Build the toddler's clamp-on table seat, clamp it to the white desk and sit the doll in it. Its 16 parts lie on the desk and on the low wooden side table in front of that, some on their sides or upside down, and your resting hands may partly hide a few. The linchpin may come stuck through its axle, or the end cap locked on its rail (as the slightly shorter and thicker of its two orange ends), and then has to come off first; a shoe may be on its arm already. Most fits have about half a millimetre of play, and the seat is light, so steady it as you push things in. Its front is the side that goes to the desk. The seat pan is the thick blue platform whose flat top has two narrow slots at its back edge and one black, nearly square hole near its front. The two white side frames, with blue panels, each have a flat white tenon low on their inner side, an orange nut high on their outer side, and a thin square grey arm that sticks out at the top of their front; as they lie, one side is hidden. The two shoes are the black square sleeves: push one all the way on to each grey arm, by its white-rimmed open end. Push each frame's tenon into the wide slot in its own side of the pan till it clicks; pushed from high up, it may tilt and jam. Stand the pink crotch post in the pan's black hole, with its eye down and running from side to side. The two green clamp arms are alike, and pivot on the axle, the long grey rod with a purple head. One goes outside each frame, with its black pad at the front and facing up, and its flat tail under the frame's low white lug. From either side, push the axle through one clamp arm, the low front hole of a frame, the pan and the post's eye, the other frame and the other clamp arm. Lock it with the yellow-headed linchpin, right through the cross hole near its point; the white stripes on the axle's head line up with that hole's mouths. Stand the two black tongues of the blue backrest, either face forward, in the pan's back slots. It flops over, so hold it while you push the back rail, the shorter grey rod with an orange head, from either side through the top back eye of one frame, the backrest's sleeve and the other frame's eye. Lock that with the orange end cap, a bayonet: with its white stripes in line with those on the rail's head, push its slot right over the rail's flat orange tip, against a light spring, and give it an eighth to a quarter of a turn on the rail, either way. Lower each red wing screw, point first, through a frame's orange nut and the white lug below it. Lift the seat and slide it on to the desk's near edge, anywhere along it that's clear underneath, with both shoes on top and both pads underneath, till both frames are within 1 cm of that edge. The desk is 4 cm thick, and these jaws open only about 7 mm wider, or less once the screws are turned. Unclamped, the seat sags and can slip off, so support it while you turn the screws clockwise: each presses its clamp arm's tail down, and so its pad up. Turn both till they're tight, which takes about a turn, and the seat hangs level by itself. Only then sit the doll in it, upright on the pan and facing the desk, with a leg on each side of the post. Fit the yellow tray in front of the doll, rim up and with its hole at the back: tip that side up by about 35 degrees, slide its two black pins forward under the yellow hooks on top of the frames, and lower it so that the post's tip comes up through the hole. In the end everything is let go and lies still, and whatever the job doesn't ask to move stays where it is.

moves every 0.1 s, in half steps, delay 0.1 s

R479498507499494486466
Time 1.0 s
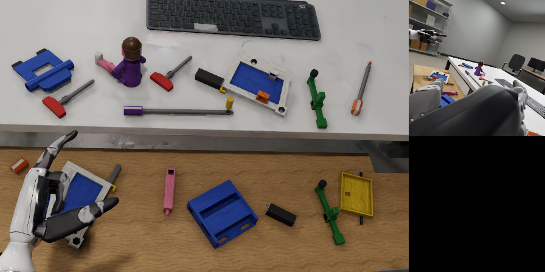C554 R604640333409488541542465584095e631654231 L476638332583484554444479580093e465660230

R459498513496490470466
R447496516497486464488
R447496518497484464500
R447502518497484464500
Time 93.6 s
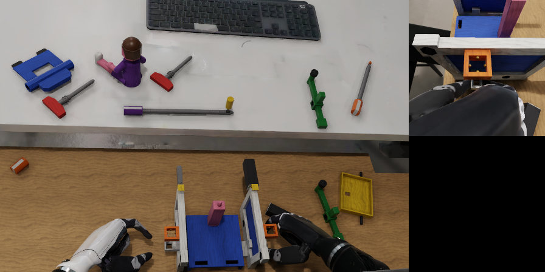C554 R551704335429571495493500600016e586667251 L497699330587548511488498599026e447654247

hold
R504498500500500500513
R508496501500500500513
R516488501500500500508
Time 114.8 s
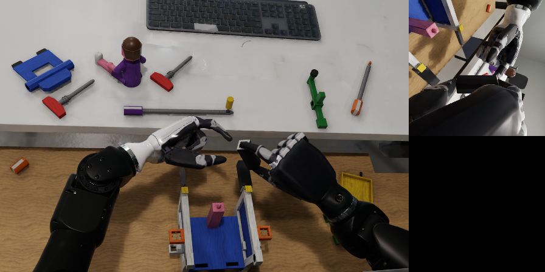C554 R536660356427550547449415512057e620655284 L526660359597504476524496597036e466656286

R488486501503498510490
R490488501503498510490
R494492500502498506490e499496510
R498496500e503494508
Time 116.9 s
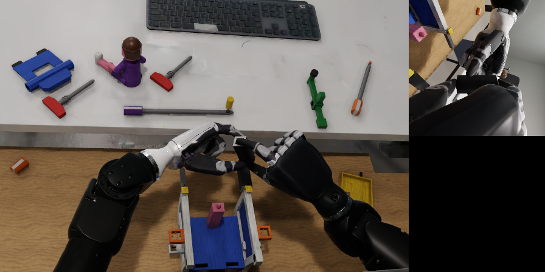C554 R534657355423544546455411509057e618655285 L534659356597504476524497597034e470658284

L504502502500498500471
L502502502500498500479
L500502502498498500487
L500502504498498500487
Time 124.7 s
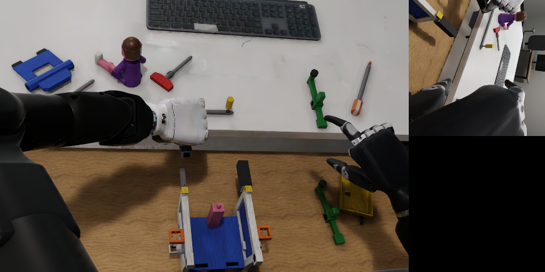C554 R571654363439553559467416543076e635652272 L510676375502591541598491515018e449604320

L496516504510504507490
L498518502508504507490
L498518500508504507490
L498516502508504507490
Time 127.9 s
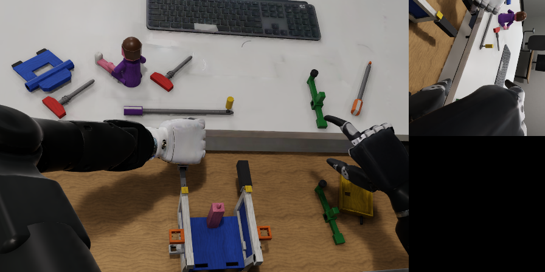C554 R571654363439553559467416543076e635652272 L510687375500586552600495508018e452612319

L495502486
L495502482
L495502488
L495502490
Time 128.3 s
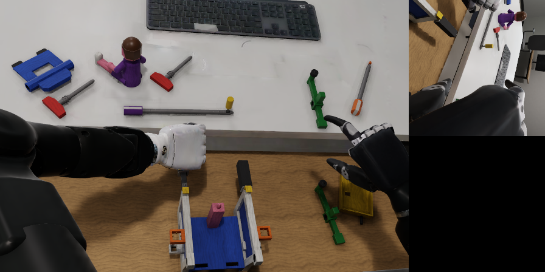C554 R571654363439553559467416543076e635652272 L510687372500586552600495508018e451612318

L495500490
L495500490
L495502490
L497502488
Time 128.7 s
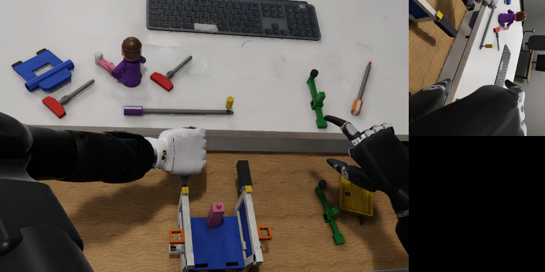C554 R571654363439553559467416543076e635652272 L510687370500586552600495508018e449612317

L497502488
L494502494e491508491
L494500500e493508491
L494502500
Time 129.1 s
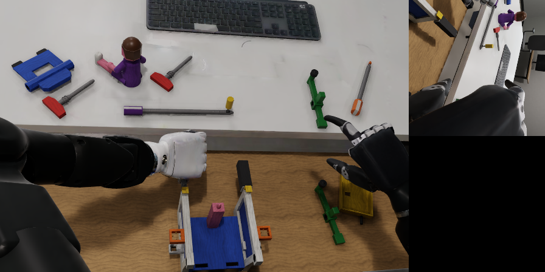C554 R571654363439553559467416543076e635652272 L511687368500585552600495508018e448612316

L494502498
L494502498
L496502500
hold
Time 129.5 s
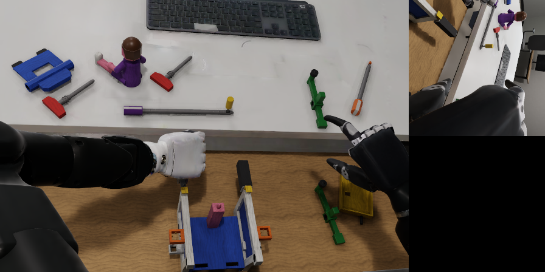C554 R571654363439553559467416543076e635652272 L510687368499585552599495509018e448613316

hold
hold
L500500500500500500514
L500500500500500500511
L500500500500500500506
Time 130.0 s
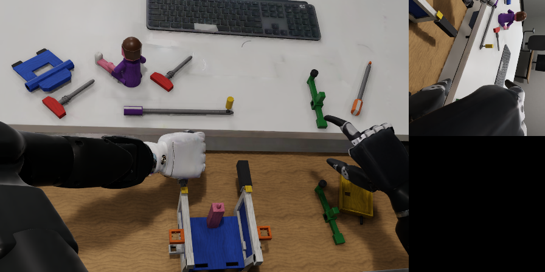C554 R571654363439553559467416543077e635652272 L510688368499586552599495509018e448613316

hold
hold
hold
L500496500500500500515
L500492502500498500515
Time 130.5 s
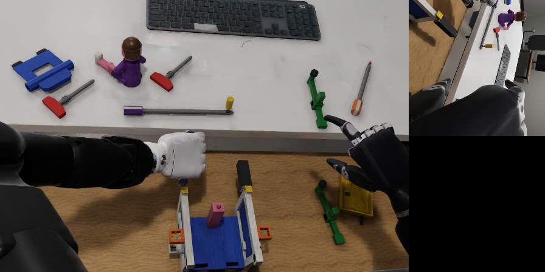C554 R571654363439553559467416543077e635652272 L510688368499586552599496509021e448613316

L500482496500498500508
L503474488
L501454480
L502440474
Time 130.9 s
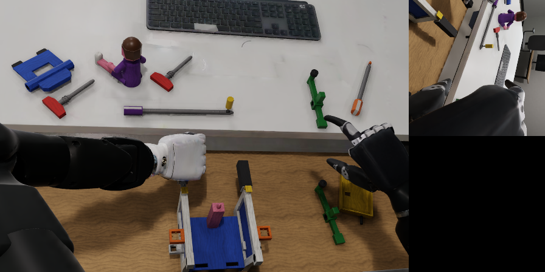C554 R571654363439553559467416543077e635652272 L510685365498586551600497509029e446611315

L501456486
L500478500e488496493
L500492504e494504494
hold
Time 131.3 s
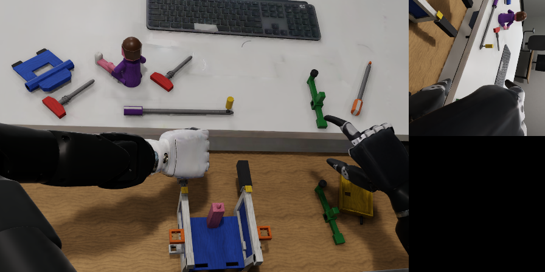C554 R571654363439553559467416543077e635652272 L510678363499586552599496510029e442607314

hold
hold
hold
R496500494492500505460 L499502490493492489500
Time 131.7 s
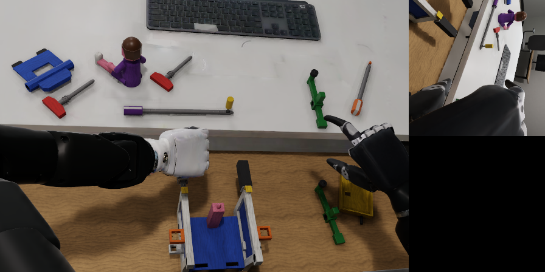C554 R571654363439553559467416543077e635652272 L510678363499586552599496510029e442608313

R493500487483500509460 L497504482483484481500
R491498481479500511480 L494502477480480476500
R493498481479500511500 L493496479482480475500
R491502481479498513500 L493494479482480475500
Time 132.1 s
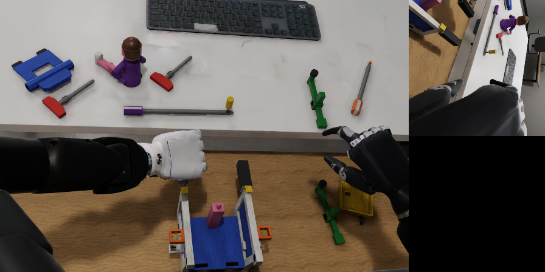C554 R569655360436556552471420552038e635652270 L509679359504591542597486521029e439609310

R493504481479498513500 L493494479482478475500
R493506481481500511500e487512483 L493492481482478477500
R491506481481500511500e483514481 L493492479480478476500
R489508481479500513500 L493490479482478475500e477524460
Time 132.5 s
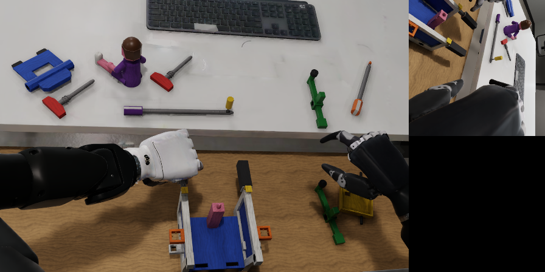C554 R567656357431558543476426563038e634653268 L508677355514594530589475538029e435612305

R491508481479500511500 L493488481482480475500e477526458
R493510483479500511500 L490492477480478476500
R491512481479498513500e481514485 L492494475480478476500
R491514481479498513500e477516482 L492492477480478476500
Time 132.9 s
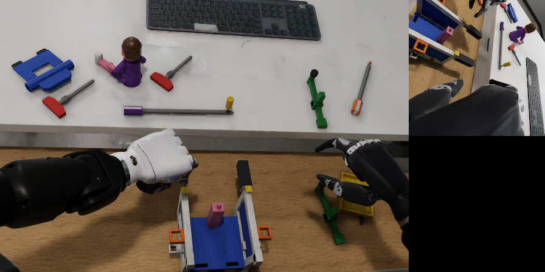C554 R566658353426559534481435573037e632655266 L507675351527594520577467554029e431616298

R491514481479500513500 L491492479482478477500
R489514481479500511500 L491490481484478477500
R491516483479500511500 L491492479482480477500
R491520483479498513500e475516482 L491494481480478476500
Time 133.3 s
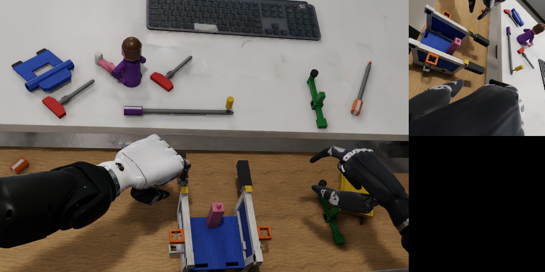C554 R564661350422557524485445582037e629657263 L506673347540591511563464569029e428618292

R493524483479500513500e471518480 L491494481482478477500e487524457
R489522481479500513500 L491496481482478477500e489526455
R491526481477500510500 L490502477480478476500
R493526483477500510500 L490504475480478476500
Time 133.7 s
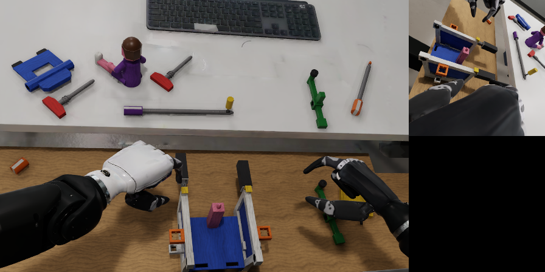C554 R562665346417553515488456589037e625659261 L505672343553584506546465582029e426621285

R491528481479498513500e473514484 L489504479480478476500
R491530481479498511500e469514482 L491506479480478476500
R489530481477500512500 L493508479482478477500
R489532483477500512500 L493514479482478479500
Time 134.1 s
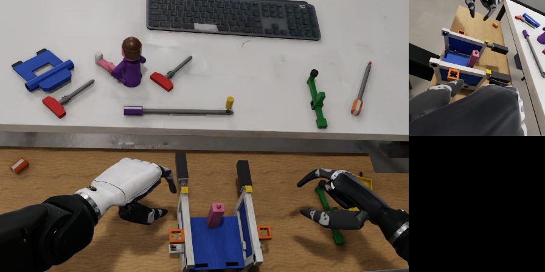C554 R560670342413549507489469594037e622661258 L503672339566575503528472592029e425624279

R493536483477500512500 L491520479480478478500
R493538481477500510500 L491522479480476476500
R493538481477500510500e473510486 L493524479480476476500e507532456
R491534483479500511500e471510488 L496528478482480479500
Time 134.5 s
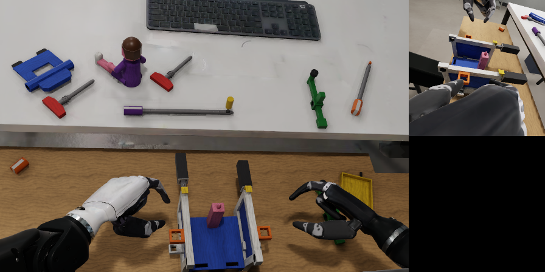C554 R559677339410543499490482598037e619662257 L502676335577564504510482598030e425628272

R491528485483500511500 L497526482483482481500
R493522487485500509500 L497522486487486483500
R497520492488500505500 L497518490491488487500
R497516492492500503500 L496516494493490491500
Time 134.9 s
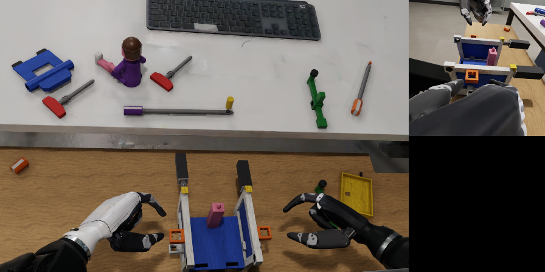C554 R557682336407537494491493599037e616663255 L501680331583555506498492600030e426633266

R496516494492500503500e482506495 L498514496493490491500
R495516492492500505500e480506495 L498512496493490489500
R494514494492500505500 L498512496495492490500
R496514494492498503500 L498514496495492492500
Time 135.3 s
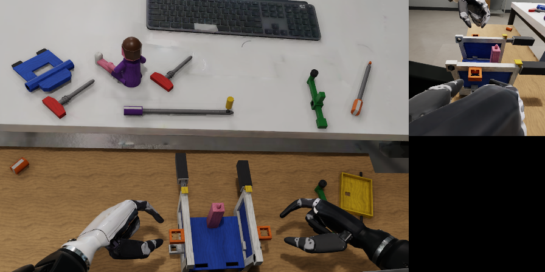C554 R557685335406534492491498600037e613664254 L501683330586550507493498600030e427635264

R498508498 L498508500496494496500
hold
L498498504
L498498504
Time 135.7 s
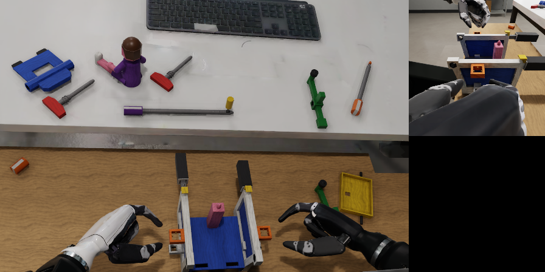C554 R557687334406534491491501600037e613664254 L501684329587548508491500600030e428636263

L500498504
hold
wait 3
R488502499 L510508501
R476506498502500500500 L520512503
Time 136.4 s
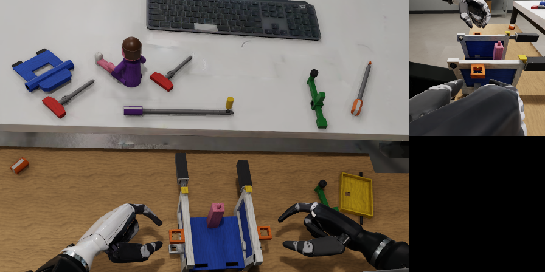C554 R556687334406533491491502600037e613664254 L501684330587548509490500599030e428636263

R474506500 L524514504
R480506503 L518512501
R486506503 L514510501
R488506503e476506494 L512510501
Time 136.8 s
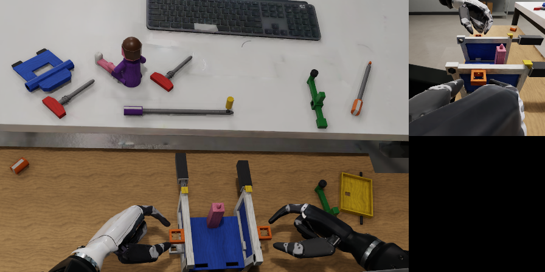C554 R552688334406532490490501599037e610665254 L504686330588547509489500599030e430639264

R486506501e472506494 L514508501
R484504501 L514508501
R492504499 L508506501
R498506500500502500492 L504504502502502502493
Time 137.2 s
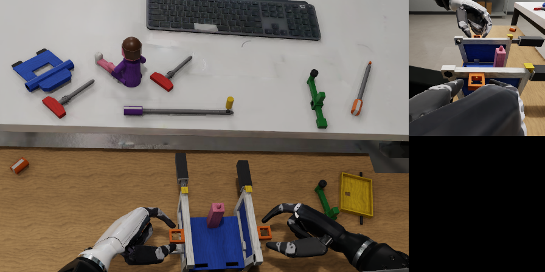C554 R549688334406532491490501600037e606666254 L507688330588547509489501599030e432641264

R498506500500502498492 L502504502502500502493
R500504500500502498471 L502502502500500502472
R502502500502500498474 L502502500500502502474
R502504500500500498482 L500502500500502502482
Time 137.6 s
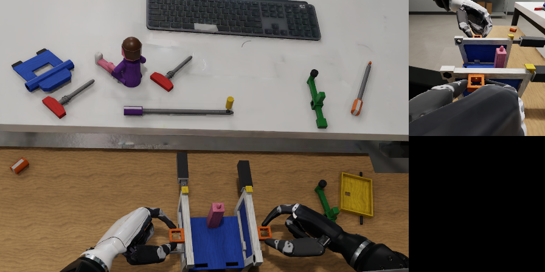C554 R548689334406532491490501600023e606666254 L507688330588547509489500599023e432641264

R502502500500502498482 L500500500500502502482
R502502500500502500482 L500500500500500502482
hold
hold
hold
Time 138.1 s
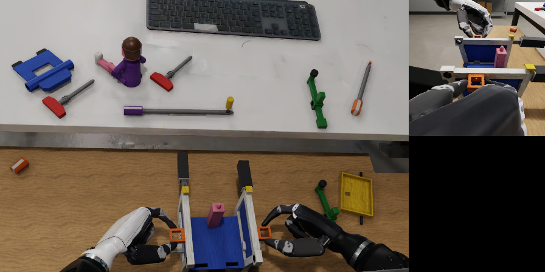C554 R548689334406532491490500600023e605666254 L507688330587548509489500599023e432641265

hold
R499500514 L497500512
R498500526502504498490 L494498526500502500490
R496500532 L494498534500504500490
R494500534 L493500536
R494500534500504500490 L494498534
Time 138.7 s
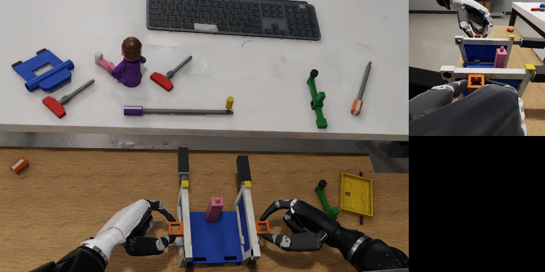C554 R547689337406532492491499600023e604666257 L507688334587548507491500600023e433641268

R494498532e476502522 L494500534500502498490
R494498528e476502522 L494498530
R494498526 L496498528
R496498524 L496500524
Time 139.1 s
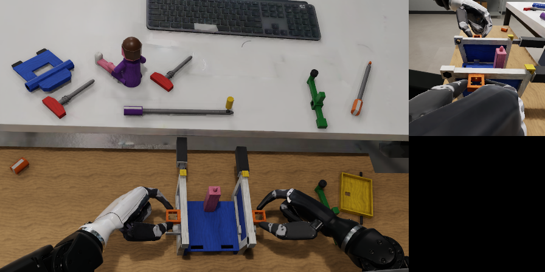C554 R546689343406532494493500600023e601666261 L505688340588548506493500600023e434640272

R500500522 L498500522
R501500520 L499500520
R503500518 L499500518
R501500514 L499500514
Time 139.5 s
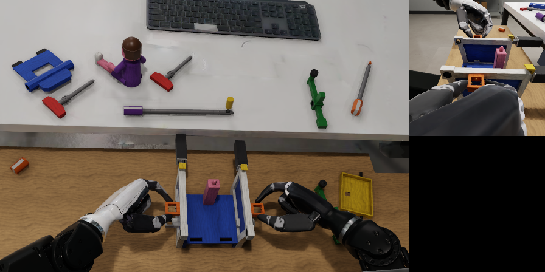C554 R546689346406532494493500600023e600666264 L505688344588548506493500600023e435640274

R501500516e485500513 L499500514
R501500516e483500513 L499500516
R501500516 L499500514
R501500510 L499500508
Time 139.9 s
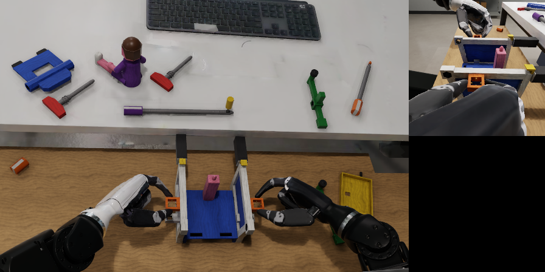C554 R546689348406532494493500600023e599666266 L505688346588548506493500600023e435640276

R502500506 L500500506
R502500506 L500500504
R502500506 L500500504
R502500506 L500500506
R502500504 L500500506
R502500504 L500500504
R502500506 L500500504
R502500504 L500500504
R502500504 L500500504
R502500504 L500500504
R502500504 L500500504
R502500504 L500500504
R502500498 L498502498
R502502494 L497502492
R501500490 L497502488500498502490
R501500492 L497502490
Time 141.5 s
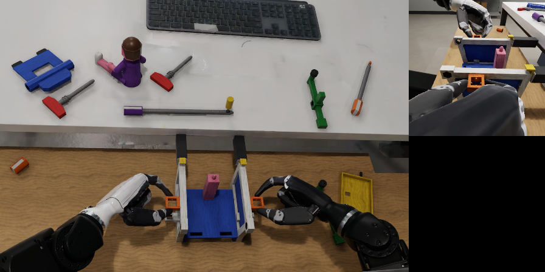C554 R546689349406532493493500600023e598666267 L505688346588548506493500600023e435640276

R501502492 L497502492
R500502494 L496502496
R500502494 L496502496
R500502494 L496500496
R500502494 L496500498
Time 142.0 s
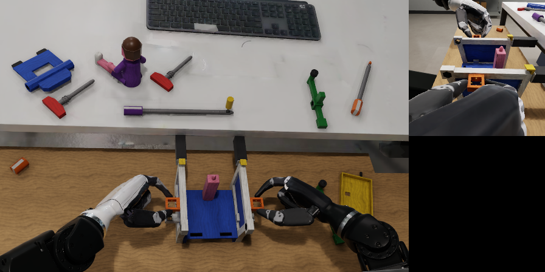C554 R546689348406532494493499600023e598666266 L505688345587548507492500600023e435640275

R500502496 L496502498
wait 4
R500500500500502500514 L500498500500500500514
R500500500500502500510 L500500500500500500510
R500502500498500500506 L500500500500500500506
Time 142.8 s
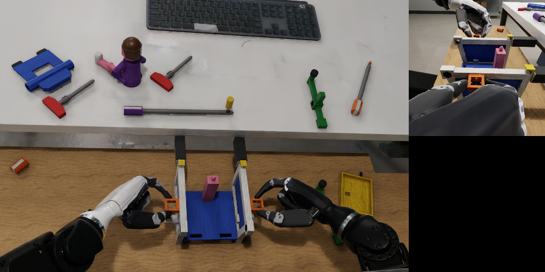C554 R546689348406532494493499600023e598666265 L505688345587548507492500600023e435640275

hold
hold
hold
R504496500500500500512 L500498502500500498512
R508496501500500500512 L498496504500500498512
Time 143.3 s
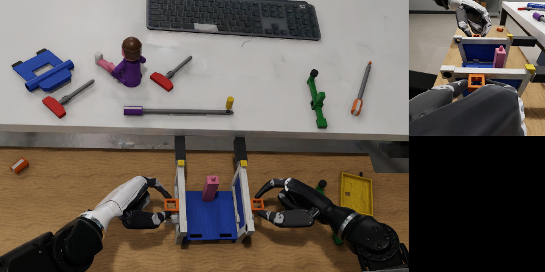C554 R546689348406533494494500600026e598666265 L505688345587548507492500600025e435640275

R520492501500500500507 L486488501500502498508
R528490500 L476480500
R524490502 L478486500
R520492499 L484488497
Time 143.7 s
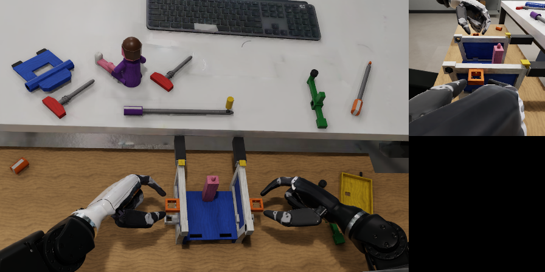C554 R550688348406533495494500600031e600666265 L501687345587549507492500600032e433638274

R518492497 L486488495
R520492499e500500498 L486488497
R518494499e498500498 L486490497
R514494501 L488490497
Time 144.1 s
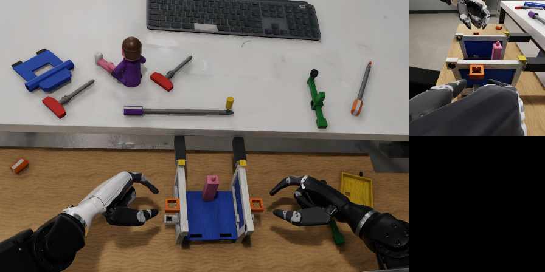C554 R554687349406533495495501600031e602665265 L498685345587549507492499600032e431636273

R510494499 L488490497
R512494499 L488490497
R510494499 L494492498
R504494498 L498496496
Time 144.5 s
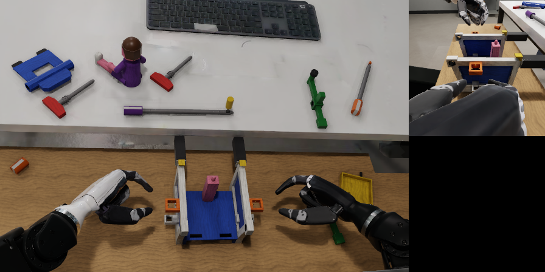C554 R556687349406533495495501600032e603665265 L495683345587549508492499600032e429635273

R500496496 L502498496
R498496496 L502498496
L502498498
L504498498
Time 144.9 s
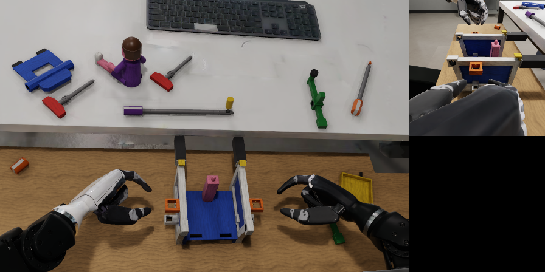C554 R557686349406534495495501600032e603665265 L495683345587548507492499600032e429634272

hold
hold
R505494512511492493500
R510488527521484483500
R513484535526482478500
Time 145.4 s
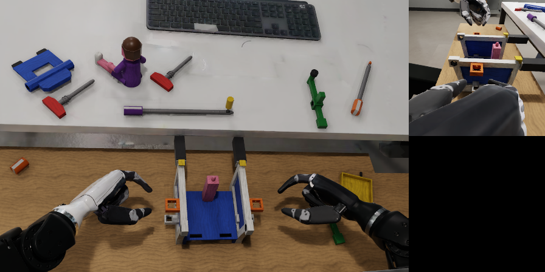C554 R557685349407536493491496600032e605665267 L495683344587548507492500600032e429634272

R515480537526482476500
R515478537526482476500
R515478537526482476500
R515476537526482478500
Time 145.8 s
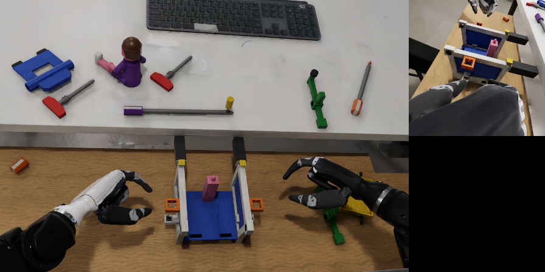C554 R560681355415551489476482595032e611662275 L495683344587548507492500600032e429634272

R515474537526482478500
R517472539526482476500
R515470541526482476500
R515470541526482478500e544460551
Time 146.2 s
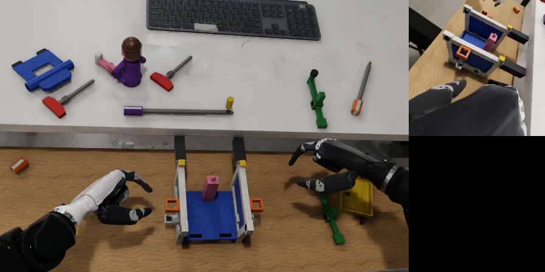C554 R563677361425565487460471587032e616657283 L495683344587548507492500600032e429634272

R515470539526482478500e549454550
R521470538526482476500
R519468539528482478500
R515470539528482478500
